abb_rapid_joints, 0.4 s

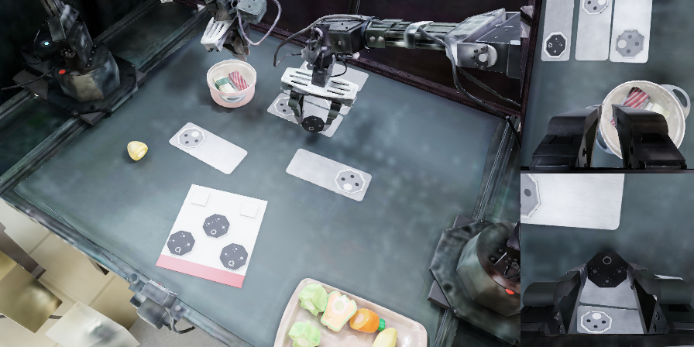R joints -20 23 2 1 65 62, 142 -49 50, -1 -1 -100, -15 99 -1, 46. L joints 33 -7 40 2 31 27, 205 165 100, 25 -36 -90, -97 -11 -22, 10. Camera -434 -263 683, 51 31 -81, 52 -86 0
T_ROB_R: MoveAbsJ [-20.1,23.0,1.8,0.8,64.9,61.9], vmax, fine, tool0;
T_ROB_R: g_MoveTo 45.8;
T_ROB_L: MoveAbsJ [33.5,-7.1,39.7,1.6,30.8,27.5], vmax, fine, tool0;
T_ROB_L: g_MoveTo 9.6;

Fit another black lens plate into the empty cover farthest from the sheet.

T_ROB_R: MoveAbsJ [-26.6,26.2,-4.1,0.6,66.6,57.1], vmax, fine, tool0;
T_ROB_R: g_MoveTo 41.6;
T_ROB_L: MoveAbsJ [34.0,2.6,30.0,1.4,30.4,20.7], vmax, fine, tool0;
T_ROB_L: g_MoveTo 9.3;
